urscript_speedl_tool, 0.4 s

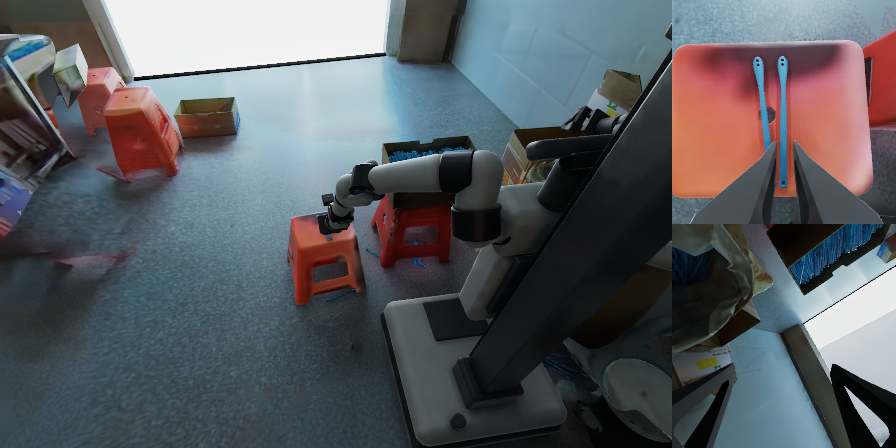R 664 572 853, -12 64 76, -87 -43 23, 89. L -22 1035 919, -12 86 49, 97 1 22, 15. Camera 1375, 0 74 67, 100 0 0

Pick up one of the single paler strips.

speedl(in_tool([0.000, 0.000, 0.000, 0.00, 0.00, 0.00]), a=5) # right
rq_move(2) # right
speedl(in_tool([0.002, 0.001, 0.027, 0.00, 0.00, 0.00]), a=5) # left
rq_move(211) # left
